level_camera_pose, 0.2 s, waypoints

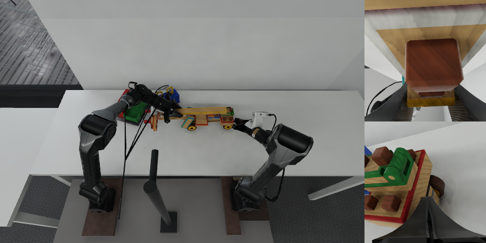R 280 807 527, -42 44 79, 89 38 27, 0. L -10 755 542, 78 63 1, -1 0 100, 31. Camera 889, 0 84 54, 100 0 0
R570702382458544579589538527000 L497689386578563501499500600031

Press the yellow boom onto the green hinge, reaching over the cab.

L502688388579562503496499600000
